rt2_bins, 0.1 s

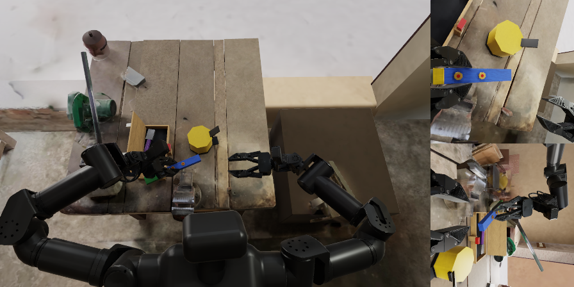R 381 -75 224, 4 98 -21, 100 -4 0, 45. L 383 151 206, 22 -52 -82, -91 -41 1, 28. Camera 17 -13 1265, 41 0 -91, -1 -100 0

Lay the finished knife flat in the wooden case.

0 126 120 130 127 127 118 142 133 131 128 126 128 138 255
